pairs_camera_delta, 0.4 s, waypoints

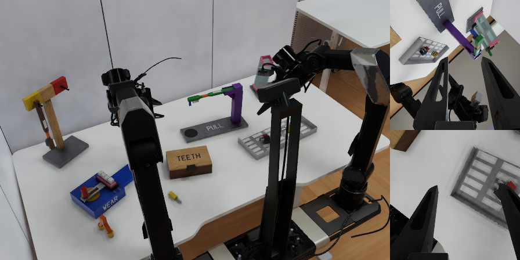R 221 -67 1258, -58 59 56, 49 -30 82, 61. L -110 -62 1210, 52 5 85, -16 -98 15, 35. Camera 922, -1 -76 -65

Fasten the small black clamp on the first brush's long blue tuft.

R: position x=+3 y=+23 z=+30 rotation rx=+4.0 ry=-2.8 rz=-26.0 grip=+1 | L: position x=+0 y=+0 z=+0 grip=+1
